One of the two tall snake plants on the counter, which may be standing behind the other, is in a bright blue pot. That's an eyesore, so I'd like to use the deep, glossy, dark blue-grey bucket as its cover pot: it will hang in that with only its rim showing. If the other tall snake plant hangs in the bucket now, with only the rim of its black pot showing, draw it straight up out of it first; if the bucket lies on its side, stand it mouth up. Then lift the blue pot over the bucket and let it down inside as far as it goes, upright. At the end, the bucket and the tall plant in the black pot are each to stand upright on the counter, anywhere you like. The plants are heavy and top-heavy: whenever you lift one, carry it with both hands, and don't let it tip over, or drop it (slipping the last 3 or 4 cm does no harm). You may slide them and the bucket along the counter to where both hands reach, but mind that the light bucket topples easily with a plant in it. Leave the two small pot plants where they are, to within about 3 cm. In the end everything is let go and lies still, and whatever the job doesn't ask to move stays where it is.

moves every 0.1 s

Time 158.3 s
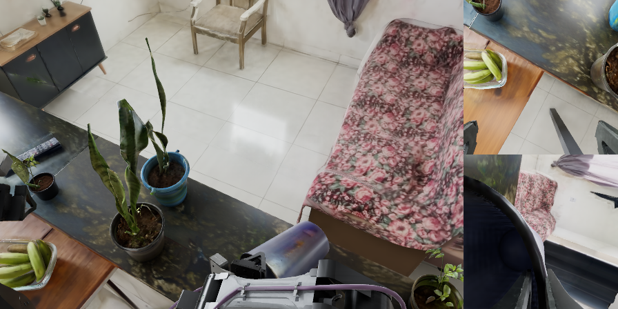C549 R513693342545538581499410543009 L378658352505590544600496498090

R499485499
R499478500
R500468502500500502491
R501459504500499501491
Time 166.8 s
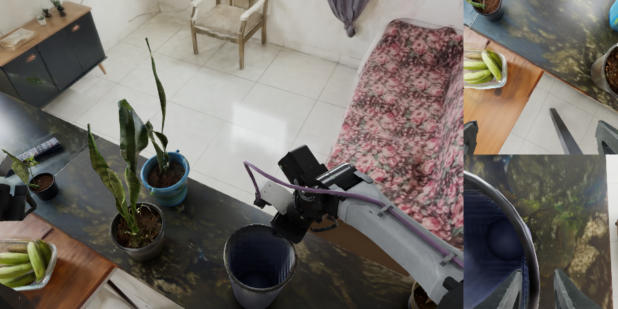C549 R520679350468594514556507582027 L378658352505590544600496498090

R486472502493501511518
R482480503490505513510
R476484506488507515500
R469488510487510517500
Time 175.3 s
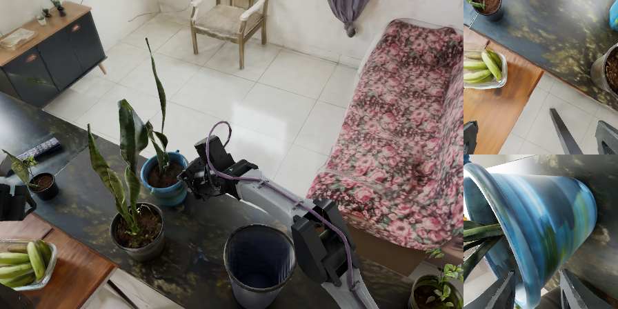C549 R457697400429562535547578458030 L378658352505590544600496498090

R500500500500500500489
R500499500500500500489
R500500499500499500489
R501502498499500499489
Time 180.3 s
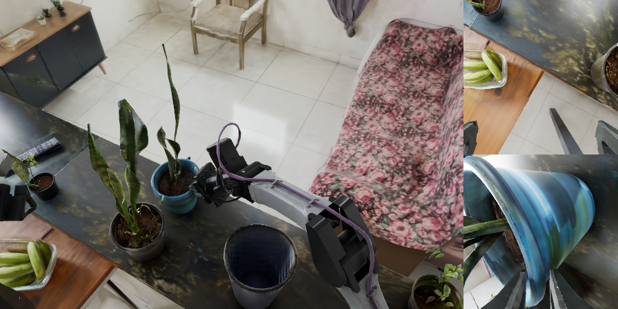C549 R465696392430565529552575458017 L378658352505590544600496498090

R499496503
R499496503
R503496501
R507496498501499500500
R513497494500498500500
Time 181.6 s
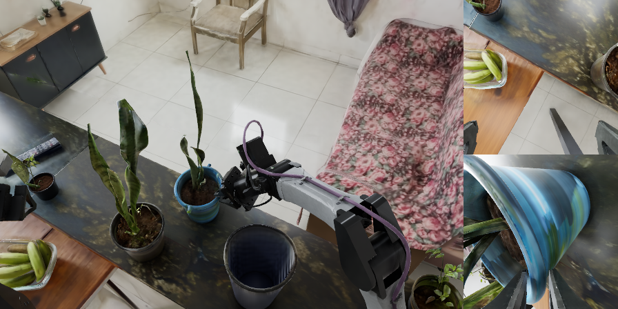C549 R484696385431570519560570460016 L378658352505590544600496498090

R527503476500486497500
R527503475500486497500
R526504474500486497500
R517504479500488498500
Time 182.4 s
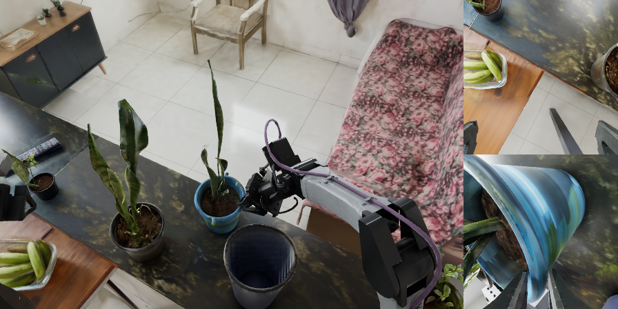C549 R498696377433574510567566466015 L378658352505590544600496498090

R509505482500491499500
R507505482500492499500
R506505483501492499500
R503505485501493499500
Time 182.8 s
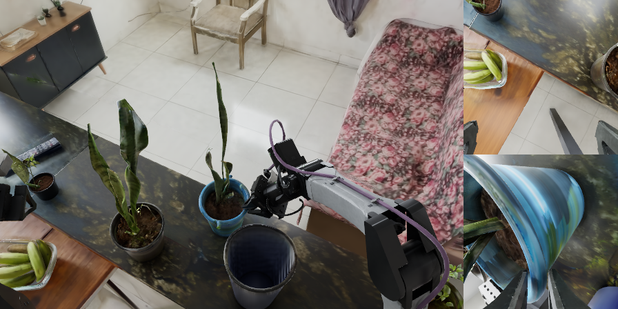C549 R501696375434574508568565467015 L378658352505590544600496498090

R503505486501493499500
R504505486501493499500
R504505486501493499500
R503505487501493500500
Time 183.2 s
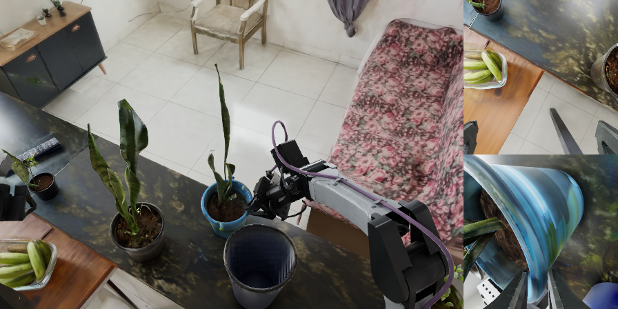C549 R503696374434575508569564467015 L378658352505590544600496498090

R500505488501494500500
R499505489501494500500
R498505490501494500500
R498505490501494500500
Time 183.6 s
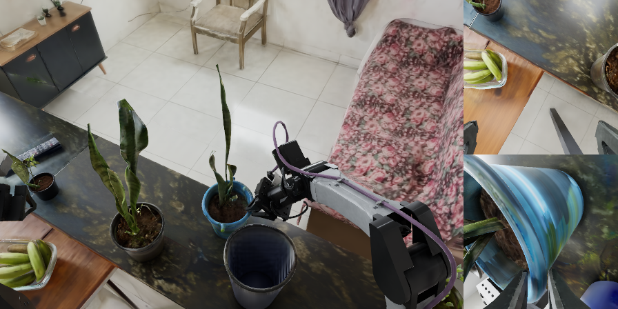C549 R503696373434575508569565468015 L378658352505590544600496498090

R498505491501494500500
R498505493500495500500
R498504495500497500500
R498504495
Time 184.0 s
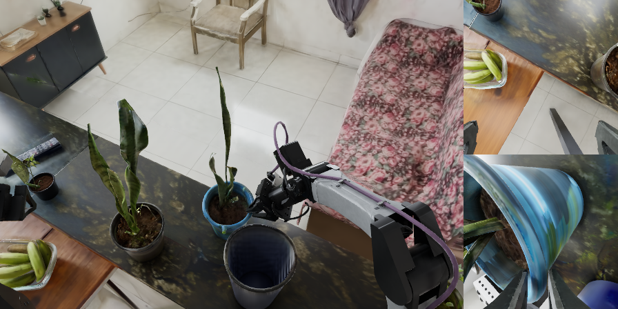C549 R504696372433574507570565471015 L378658352505590544600496498090

R498504496
R498504496
R498504497
R498504497
R498504497
R498504497
R498504497
R499504497
R499504497
R499503498498499499514 L500500500500500500460
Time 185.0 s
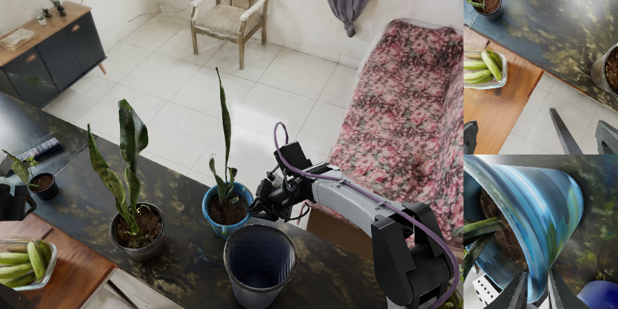C549 R504696372433574507570566472017 L378658352505590544600496498080

R500502498498499499509 L500500500500500500460
R505496498498500499505 L500500500500500500464
R512487505 L500500500500500500484
R521477504501503500500 L503501501500500500491
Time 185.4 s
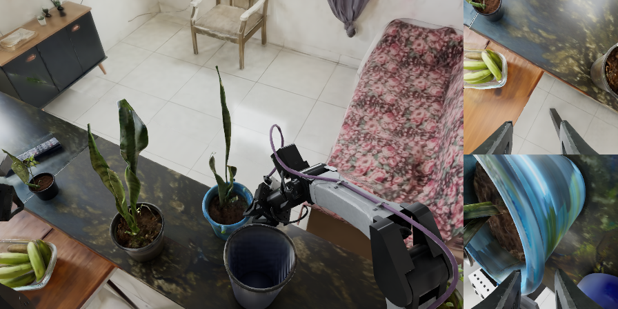C549 R503696369434575502572565474024 L378658352505590544600496498035

R527468502501504500500 L506502502
R528466502502503500509 L521504501501499500500
R524466508505503500509 L534506500502499500500
R516471513507502501505 L533502498503498500500
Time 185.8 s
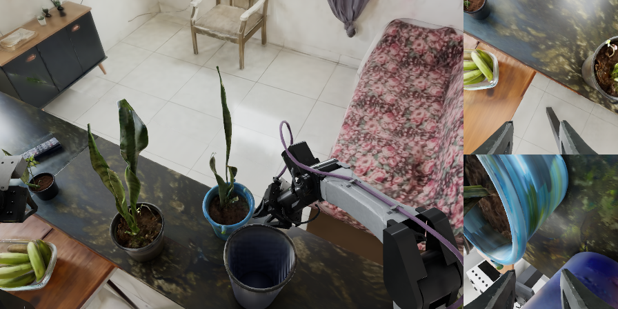C549 R509693364436577498574561472032 L386660353508590543600494495035

R511474518508501502500 L532495495504496501500
R510473522510501503500 L531494494504495501500
R509473524511502503500 L528498493502495500500
R508476526511502503500 L531496490502495500500
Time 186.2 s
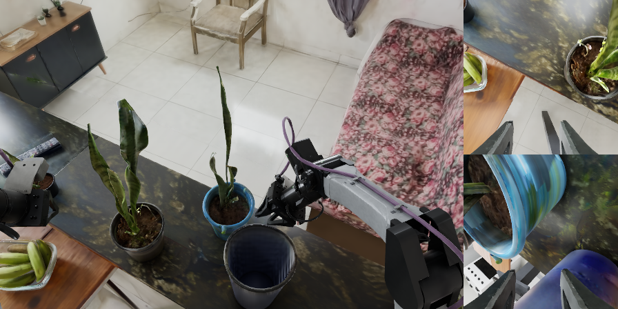C549 R511691365436577497575562475032 L398659350508589546600494495035

R507478526511502502500 L531495487502494500500
R506479527510502502500 L530495487501495500500
R506482529510502502500 L530493484501494500500
R507486530509502502500 L529494482500493499500
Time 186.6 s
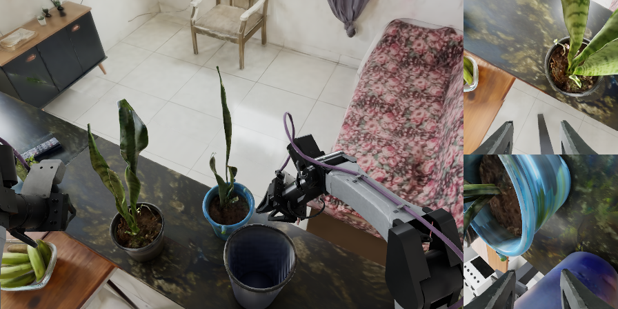C549 R511689366436577499575563480032 L410656347508587549600494494035

R507490530508502502500 L529497480499494499500
R506493529508502501500 L530497479498493499500
R505493529508502501500 L531497480498493499500
R505491529509502501500 L530498481498492499500
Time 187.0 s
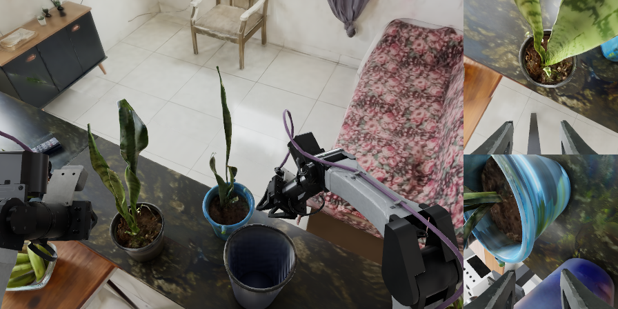C549 R512690369436577499576563484032 L424653341511587549599492492035

R506491530509502501500 L529499485499490499500
R507491530509502501500 L529500488500489499500
R507491530509502501500 L528501491500489499500
R506491529509502501500 L528504497501488499500
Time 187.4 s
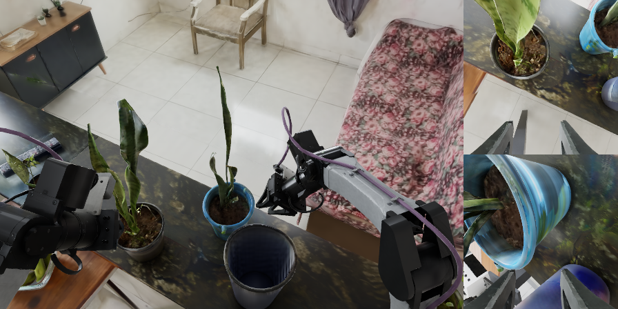C549 R512690371436577499576563488033 L438653336513587548599490491035

R506491528509502501500 L528507502501487499500
R506491528509502501500 L528509507501488499500
R506491527509502500500 L528512515501488499500
R506490527509502500500 L528515520502488498500
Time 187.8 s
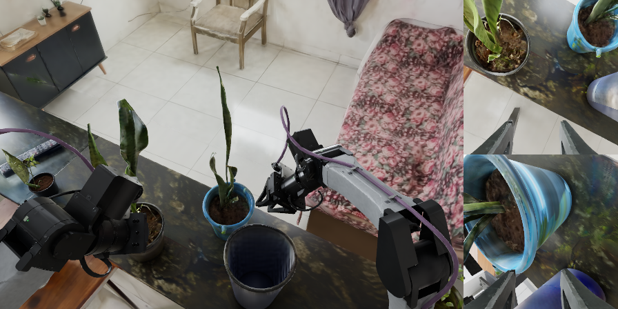C549 R512691372436577499577563493033 L449656336513588547599488496035

R507490526508502500500 L527514522503489498500
R507490525508502500500 L526517525504491497500
R507491524508502500500 L526518529504492496500
R507491523508502500500 L525518529504493496500
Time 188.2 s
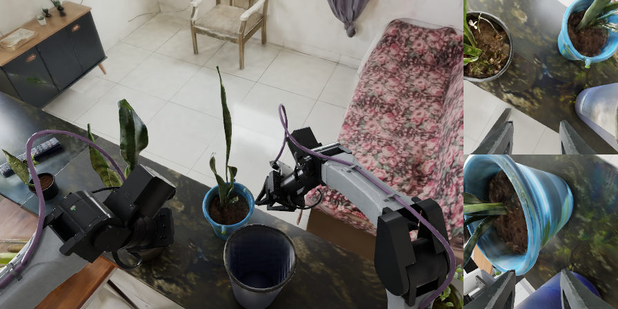C549 R511690373437577499577563497033 L459662341513588547599485502035

R506491524508503500500 L524520532503494496500
R505491525508503500500 L523522534503495496500
R505491525508503500500 L520521532503495496500
R504492525508502500500 L518523534503496495500
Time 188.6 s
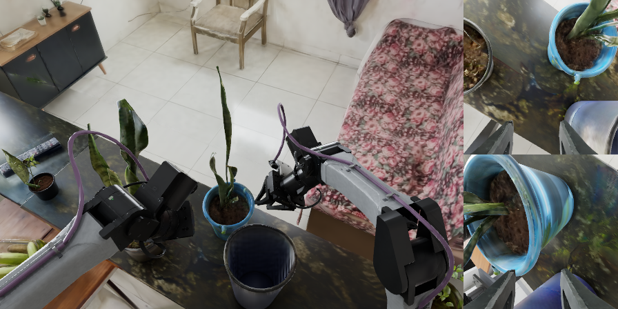C549 R511690374437577499577563500033 L466669349514587547598482504035

R504492525508502500500 L516524537502495494500
R504493525508503500500 L513523535502496494500
R504493525508503500500 L511525536501497494500
R503493525508503500500 L509526537501497493500
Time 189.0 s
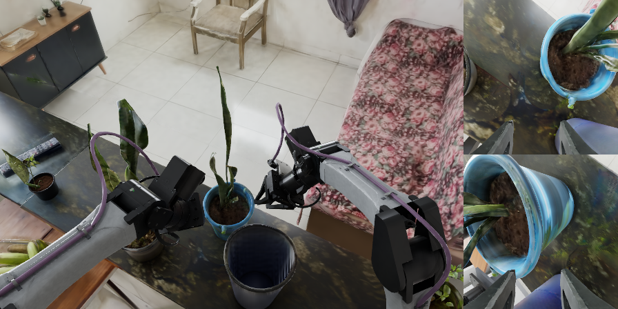C549 R511691374437578499578563503033 L470677359517587547597477509035

R503493526508503500500 L507523535501497494500
R502493526507503500500 L506523533501498495500
R502493525507504500500 L505521529501499495500
R502493524507504500500 L503519526501500496500
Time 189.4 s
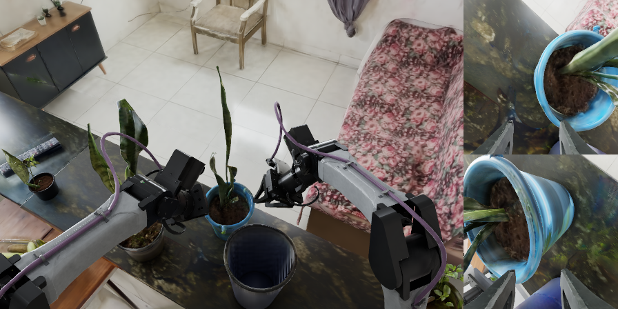C549 R510691376437578499577563505033 L472684368520586547595471512035

R502493523507504499500 L501518523501500497500
R502493523507504499500 L501513516
R502493523507504500500 L500512513500500499500
R503492522506504500500 L499511512
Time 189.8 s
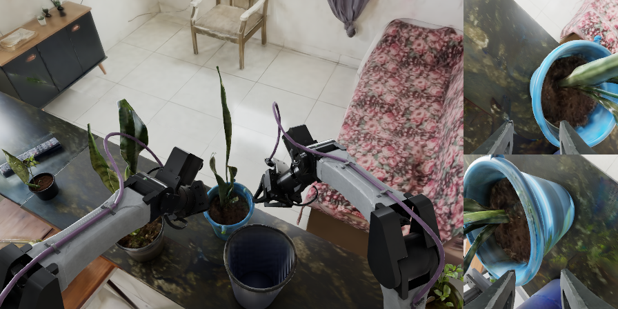C549 R510692376437578499578563506033 L473687372522585547594468512035

R504492522506504500500 L498512512500500499500
R503492523506504500500 L498511512
R503493522506504500500 L499509512
R503494519506504500500 L499511511500500500500
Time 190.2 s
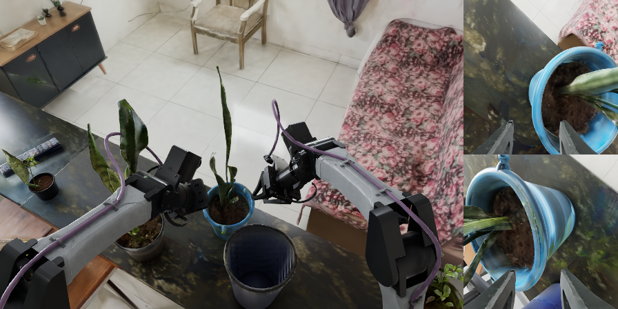C549 R510691378438578501578562507033 L473689375524585547593467513035

R503496514504503500500 L498512511
R503497512503503500500 L498509509
R503497511503503500500 L498505507
R502497511503503500500 L499503506
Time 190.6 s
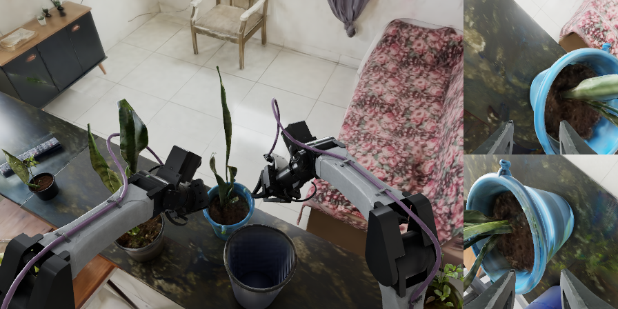C549 R510691379438578502578562508033 L473691376524586546593467513035

R502497509502503501500 L498502506
R502498508 L498503506
R502499505 L498503505
R501499502 L498503505
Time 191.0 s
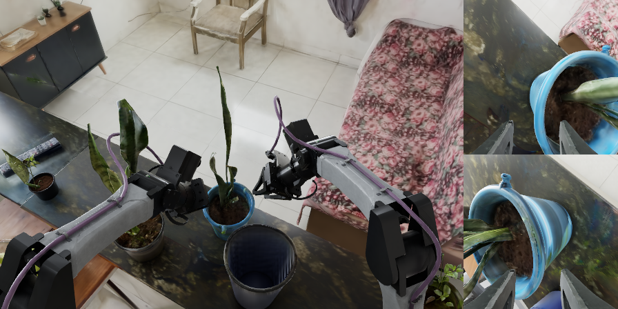C549 R510690382438578505578562508033 L472691376524585546593467513035

R499500500 L499502503
L499501502
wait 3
R496505499 L503505500
R493509499 L507511500
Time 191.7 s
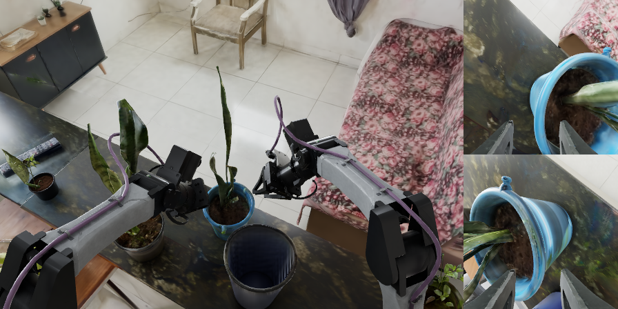C549 R510690382437578506578562507033 L473692377524585547594467513035

R491514499 L509517500
R490517497 L508520499
R491517495 L507519497
R492516494 L506515497
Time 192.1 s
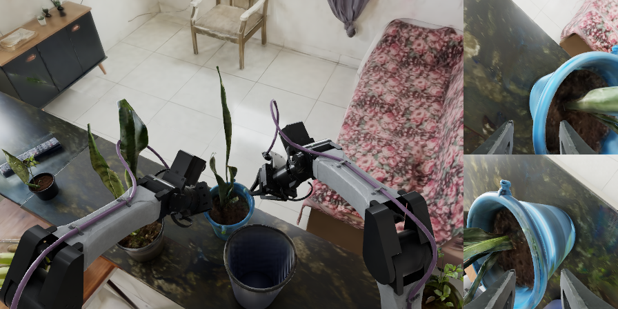C549 R508693383437577506578563507033 L474697378523585547594468512035

R494514495 L505512498
R494514495 L505512497
R495513495 L505511497
R495513495 L505512496
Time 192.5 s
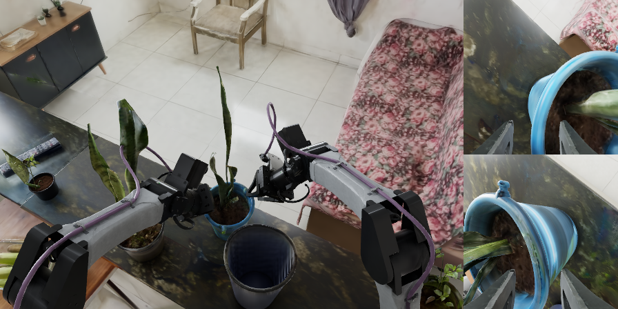C549 R506694383437577507577563508033 L475699379523585547594467512035

R495514494 L505512496
R495514494 L504513496
R497513493 L503511495
R498510494 L502508495
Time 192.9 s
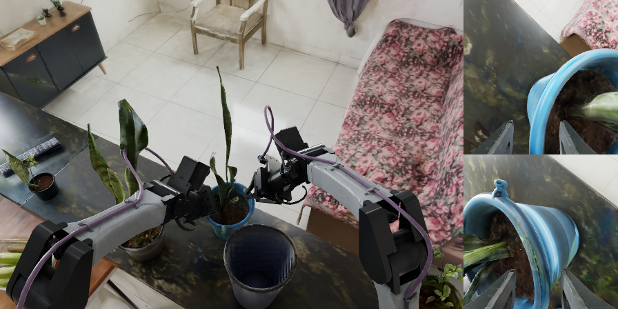C549 R505696383437577507577563507033 L476701379523585547594467512035

R499509494 L502505495
R499508495 L502505495
R499508494 L502505495
R500507495 L502505495
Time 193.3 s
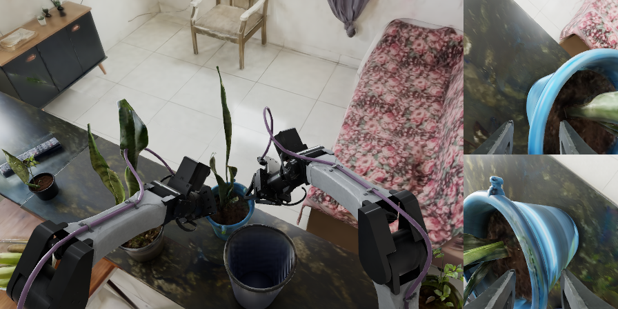C549 R505697382437577506578563507033 L476701379524585548594467512035

R500505496 L501504495
R500502499 L500503497
L499502498
hold
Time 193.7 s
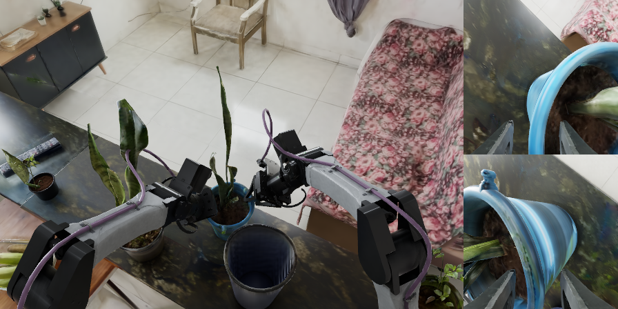C549 R505698382438578505578562507033 L476702378523585547594467513035

R500500500500500500467 L500500500500500500466
R500500500500500500467 L500499500500500500466
R501500500500500499484 L498500499500500500487
R502500502500501499484 L499501497498501500489
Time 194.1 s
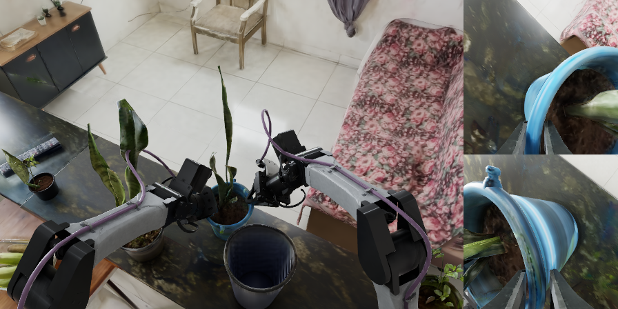C549 R504698381437578505578562508017 L476702378523585548593467514012

R502500502500501499484 L499501497498501500489
R502500502 L500501497498501500489
R502500502 L500501496
R502500502 L500501497
R502500502 L499501497
R502500502 L499501497
R502500502 L500501497
R502500502 L500501497
R502500502 L500500498
R502500502 L500500498
R502500502 L500500498
R502500502 L500501498
R502500502 L500500498
R502500502 L501501498
R502500502 L500500498
R502500502
R502500502
R502500502
R502496502 L501496498
R503492502 L501492499
R503485503 L501486499
R503479503 L501480501
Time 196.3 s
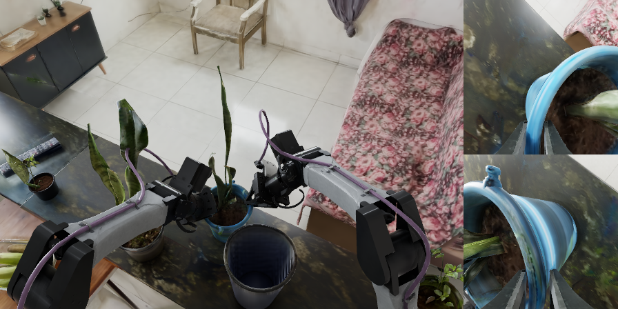C549 R503698379438579503579561507016 L476701377521587545594469515012

R503469504 L502470503503501498490
R503460507503502502490 L503461506504501498490
R504445509506503503490 L504448508506501497490
R504432512508504504490 L504435511509502497490
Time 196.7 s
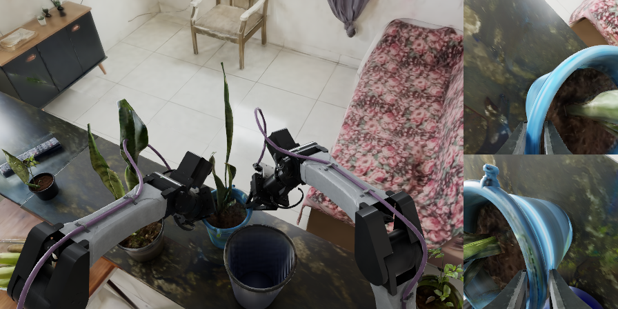C549 R503695375441581496581559501015 L475698373520591537595473515012

R506422514511505505490 L506426514512502496490
R506431516512505505490 L506436515513502495490
R506429513513505505490 L507434513513503495490
R507430511512506505490 L507435511513503494490
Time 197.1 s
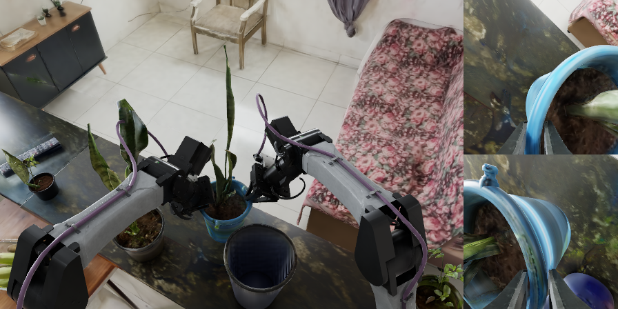C549 R503685375442581496581558500015 L475688373519591536596474514012

R508425510513506505490 L508431511513503494490
R509430512514506505490 L509437513514503493490
R509437512514506505490 L509444513514503493490
R509448512513505505490 L509455513513502493490
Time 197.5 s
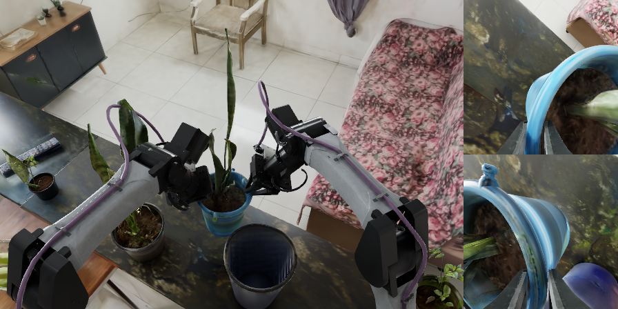C549 R503677374442581497581558498015 L474679373520591536596475512012

R509454513513505505490 L509461513513502493490
R509457514513505505490 L509464514513501493490
R509457516514505506490 L509464516514501493490
R509457517514504506490 L509464517514501493490
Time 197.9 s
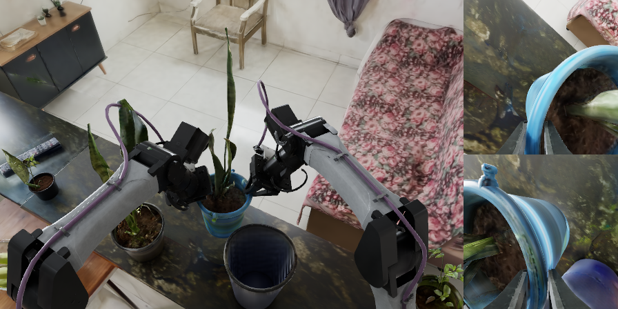C549 R503676373442582496582558497015 L474679372520592534596475512012

R509456517515504506490 L509464517515501493490
R509456517515504506490 L509463517515501493490
R509457517515504506490 L509464517515501493490
R510451518516505506490 L510458518516502493490
R511445519518506506490 L511452520518502493490
R513432519521507506490 L513440521521504493490
R514422518523509506490 L514430523523506493490
R514427518522508506490 L514435522522505493490
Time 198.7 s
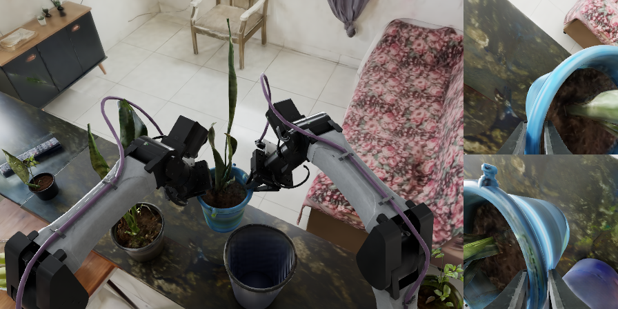C549 R503670374442582502582558498015 L475672373521590538596474508012

R514421515523509506490 L514428520522506493490
R514416511523510506490 L514423517522507493490
R512424511521508506490 L513431516520506493490
R513418506523510506490 L513425512521508492490
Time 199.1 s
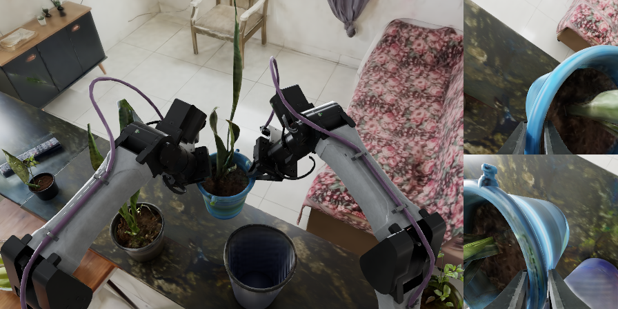C549 R504659374443581510582558497015 L476661375523587543597474501012

R514415501522511506490 L514422509521509492490
R513425502520509506490 L514432508519507492490
R514423493521511506490 L515430501519509492490
R515425483519512506490 L516431493517511492490
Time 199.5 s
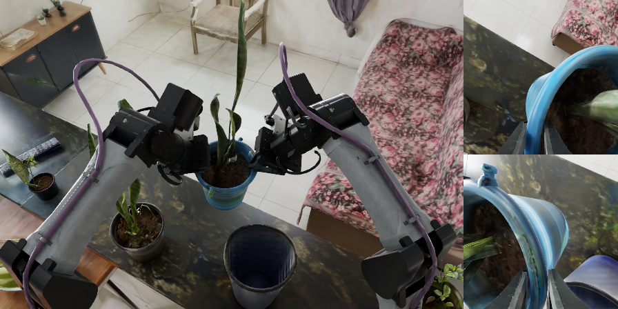C549 R505648371444581518582557494014 L477650374526585545596475493012

R514428473517514507490 L516434484515513493490
R514433467517514507490 L517439478514513492490
R513443473516512507490 L516450482512511491490
R513451473515511507490 L516458480511510491490
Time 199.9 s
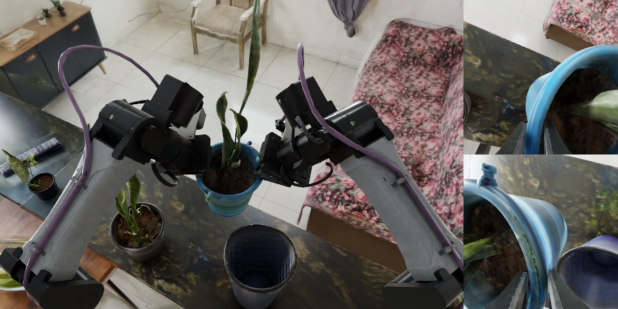C549 R507640358448582525581557483014 L480642365531586541595475481012

R512454473515510508490 L514460479510509492490
R511456478516509507490 L513462482511507492490
R515453476517508508490 L516460478511506490490
R519454475518508509490 L520461478512505489490
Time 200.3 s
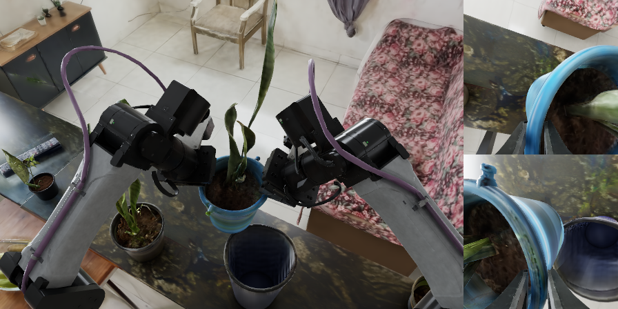C549 R510640347452584526580554474014 L482642357532588535593477473012

R518456479518507509490 L519463480511504489490
R519457481518506509490 L520464481511503488490
R517458487518504509490 L518466485511501488490
R516460490518503509490 L516468488511500489490
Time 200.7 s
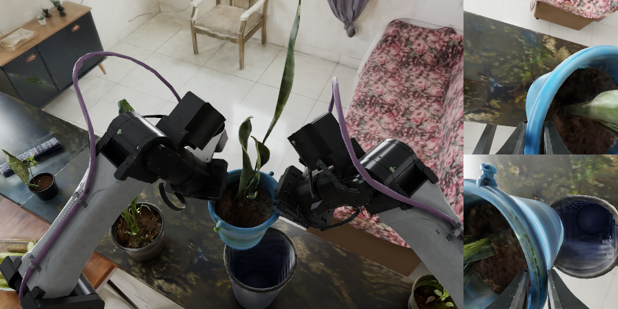C549 R514640338453584527578554468013 L488641348534589531592476468012

R513460496519502509490 L513468493511499488490
R512462498518502509490 L512469495511499488490
R511462500518502509490 L511470497510499489490
R511462501518502509490 L511470497511499489490
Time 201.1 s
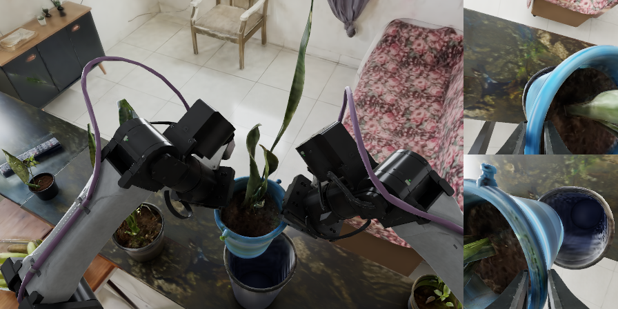C549 R517640334454584527578553467013 L491641345534589530591476467012

R511462502519502509490 L511470498511499488490
R510462504519502509490 L510470500511498488490
R509462504519502509490 L509470501511498489490
R509462505519502509490 L509469501511498489490
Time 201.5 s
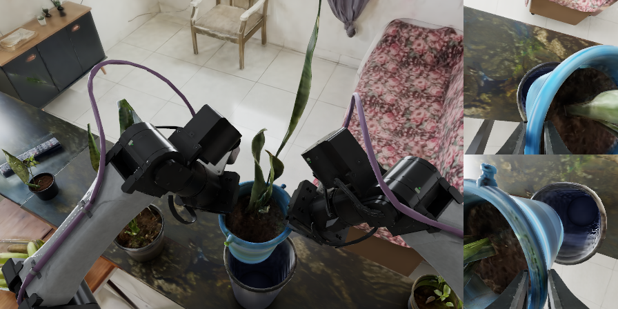C549 R519640331454585527578553466013 L492642342535589529591476466012

R510462504519502509490 L510470500511498489490
R509462505518502509490 L509470502511498489490
R507462508518502509490 L507470504510498489490
R505462510518501509490 L505470506510498489490
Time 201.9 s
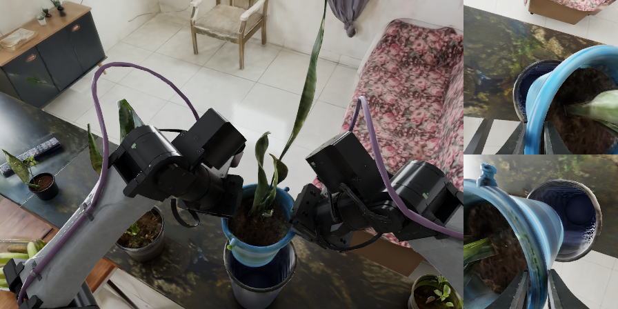C549 R520640330454585527578553466013 L494642341535589529591476466012

R504462510519501509490 L505470507511498489490
R504462510519501509490 L505470507511498489490
R504462510519501509490 L505470507511498489490
R503463510518501509490 L504471507510498489490
R501466509516500509490 L502473506508498490490
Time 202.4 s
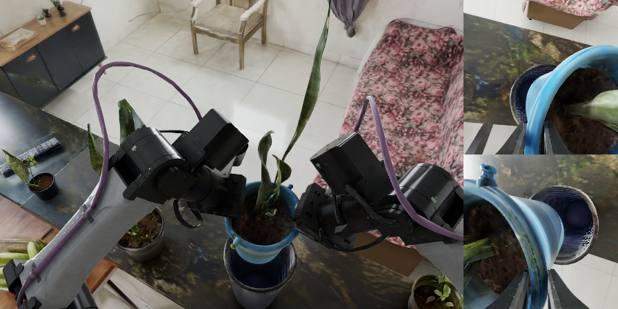C549 R521639330455584531578553467013 L495640341536587532590475465012

R498468509514500510490 L500475504507498490490
R497468508514499510490 L500476504506498491490
R498469508514500509490 L500477503506498491490
R498469508513500509490 L500477503506498491490
R498469508513500509490 L501477503506499491490
R498469508513500509490 L501477503506499491490
R498475507513500509490 L500483503506499491490
